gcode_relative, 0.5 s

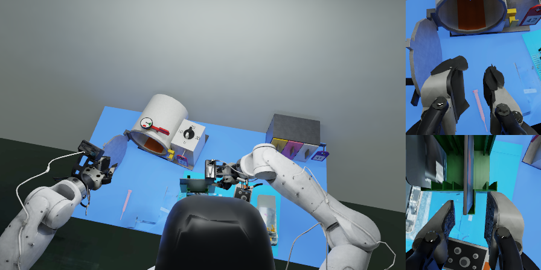R 424 -30 168, -2 64 -77, 100 3 1, 30. L 412 321 300, 74 -34 -57, -42 -91 -1, 15. Camera 64 4 1167, 48 2 -87, 5 -100 1

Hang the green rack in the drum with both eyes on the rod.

T1 G91 G1 X-1.4 Y-1.7 Z-22.2 A0.0 B0.0 C0.0 S30.5
T2 G91 G1 X-0.4 Y-0.2 Z-0.1 A0.0 B0.0 C0.0 S15.9
